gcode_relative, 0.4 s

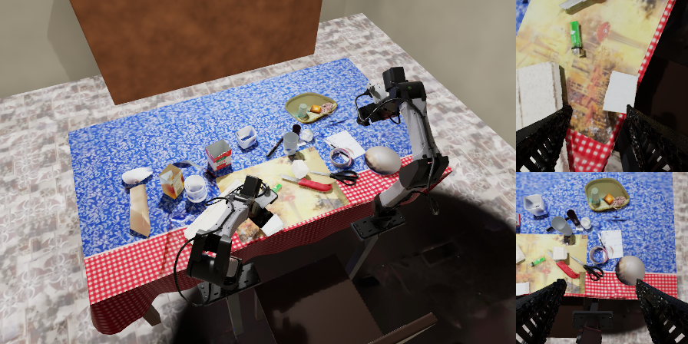R 271 -355 324, 48 1 -88, 0 -100 -1, 93. L 182 119 92, 23 -40 -89, -93 -37 -8, 75. Camera -420 383 1233, 55 -23 -80, -39 -92 0

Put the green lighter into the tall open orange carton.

T1 G91 G1 X0.0 Y0.0 Z0.0 A0.0 B0.0 C0.0 S94.0
T2 G91 G1 X43.9 Y-23.1 Z-13.9 A-6.8 B-5.7 C4.0 S65.9
